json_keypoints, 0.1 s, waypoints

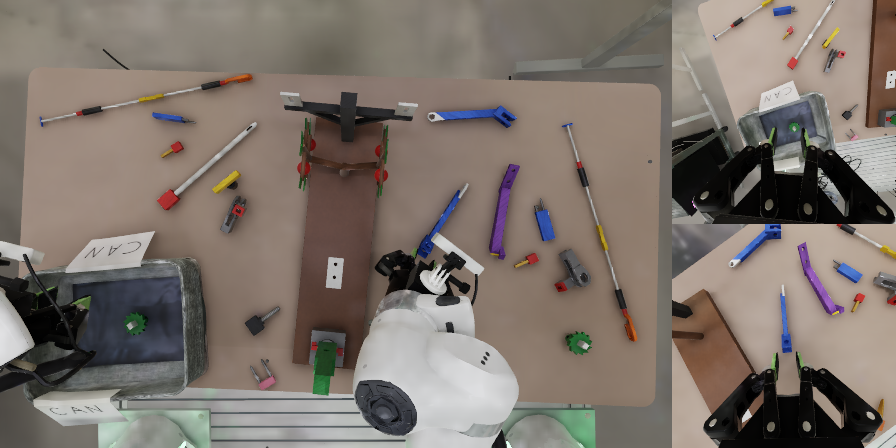R 405 -137 70, 39 -27 -88, -56 -83 0, 34. L 368 372 240, 17 -5 -98, -27 -96 0, 42. Camera 455 -8 852, 2 2 -100, -1 -100 -2
{"right": {"points": [358.5, -105.2, 176.1, 420.5, -115.0, 70.3, 390.3, -159.7, 70.5]}, "left": {"points": [347.7, 377.8, 358.6, 359.4, 341.8, 240.5, 376.3, 401.9, 240.4]}}

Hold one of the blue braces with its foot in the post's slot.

{"right": {"points": [367.3, -112.6, 155.6, 429.5, -121.9, 49.9, 399.1, -167.3, 50.1]}, "left": {"points": [347.6, 377.4, 358.6, 359.2, 341.6, 240.5, 376.1, 401.7, 240.4]}}
